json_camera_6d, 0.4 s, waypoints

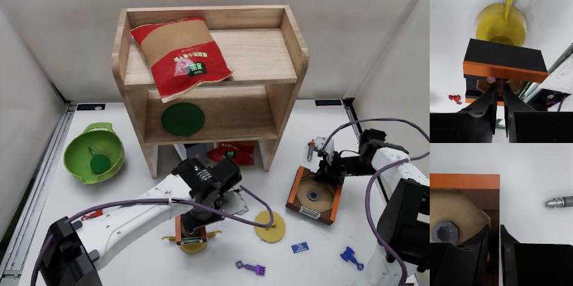R 333 109 877, -65 14 74, 43 -74 52, 12. L -64 215 704, 0 55 84, 32 79 -52, 7. Camera 831, 2 -56 -83
{"right": {"position": [0.333, 0.109, 0.877], "rotation": [-0.626, -0.655, -0.423, 0.426, -0.742, 0.517], "gripper": 0.012}, "left": {"position": [-0.064, 0.215, 0.704], "rotation": [0.946, -0.271, 0.176, 0.323, 0.791, -0.520], "gripper": 0.007}}

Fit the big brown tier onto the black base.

{"right": {"position": [0.333, 0.109, 0.877], "rotation": [-0.626, -0.655, -0.423, 0.426, -0.742, 0.518], "gripper": 0.000}, "left": {"position": [-0.064, 0.216, 0.707], "rotation": [0.456, -0.736, 0.500, 0.890, 0.382, -0.248], "gripper": 0.000}}
